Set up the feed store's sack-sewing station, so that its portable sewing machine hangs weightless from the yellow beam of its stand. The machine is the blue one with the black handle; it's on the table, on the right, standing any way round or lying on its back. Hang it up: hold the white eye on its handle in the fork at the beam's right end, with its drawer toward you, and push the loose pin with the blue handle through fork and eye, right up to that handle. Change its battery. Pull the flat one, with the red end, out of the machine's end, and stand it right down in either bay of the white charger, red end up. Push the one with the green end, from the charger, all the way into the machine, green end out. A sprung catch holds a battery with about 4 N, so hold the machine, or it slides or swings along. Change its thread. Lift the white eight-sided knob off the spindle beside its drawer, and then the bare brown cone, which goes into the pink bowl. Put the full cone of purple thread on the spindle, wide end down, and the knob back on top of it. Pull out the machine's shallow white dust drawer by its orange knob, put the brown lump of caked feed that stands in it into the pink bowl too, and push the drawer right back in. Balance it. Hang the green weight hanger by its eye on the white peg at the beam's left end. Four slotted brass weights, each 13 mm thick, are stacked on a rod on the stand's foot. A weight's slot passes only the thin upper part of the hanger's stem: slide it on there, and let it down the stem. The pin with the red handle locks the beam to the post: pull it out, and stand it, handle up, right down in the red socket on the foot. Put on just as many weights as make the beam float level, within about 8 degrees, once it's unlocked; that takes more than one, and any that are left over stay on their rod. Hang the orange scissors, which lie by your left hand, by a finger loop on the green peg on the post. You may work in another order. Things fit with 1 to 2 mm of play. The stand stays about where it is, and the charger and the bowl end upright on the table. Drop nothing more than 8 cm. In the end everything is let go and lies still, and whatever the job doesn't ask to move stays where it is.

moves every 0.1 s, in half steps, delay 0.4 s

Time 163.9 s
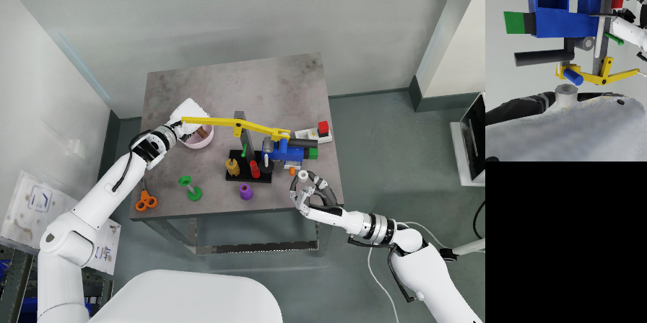C562 R510686332462497592408499462021e577690238 L434716392496596526571485569016e384668292

L496502500
hold
L498500500500498500516
L498500500500498500516
L500500500498498500512
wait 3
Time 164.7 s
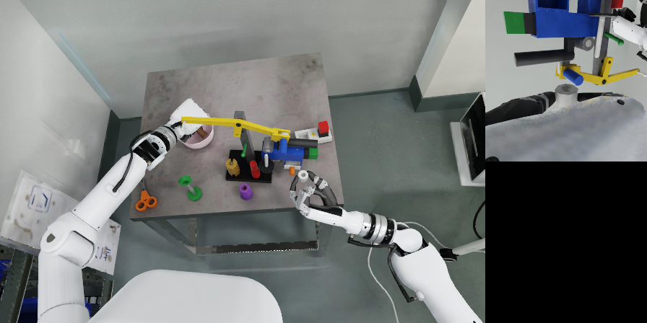C562 R510686332462497592408499462021e577690238 L434716392495596526570485570019e384669292

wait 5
L500484498
L500466496
L500448496
L498442496
L501452494512508503507
